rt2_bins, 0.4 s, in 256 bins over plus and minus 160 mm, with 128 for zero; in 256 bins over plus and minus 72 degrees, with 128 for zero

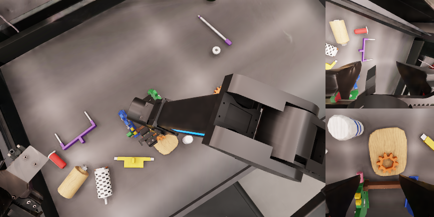R 355 -17 73, 0 1 -100, 0 100 1, 67. L 444 313 312, 46 6 -88, 87 17 47, 71. Camera 298 22 767, 16 -11 -98, -58 -81 -1

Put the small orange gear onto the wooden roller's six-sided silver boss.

0 125 140 117 128 128 128 48 128 128 128 128 128 128 39
